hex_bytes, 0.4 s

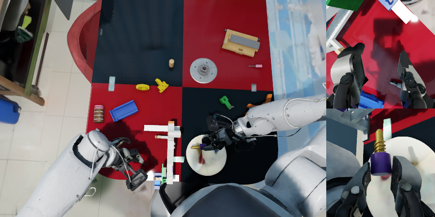R 175 909 42, -81 45 -39, 3 68 73, 27. L -109 826 -28, 44 88 -19, -73 23 -64, 42. Camera 994, 0 97 22, 100 0 0

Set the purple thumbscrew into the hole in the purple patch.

78D6019959AE8A2B13FFF68494D77AA0F83D532A38
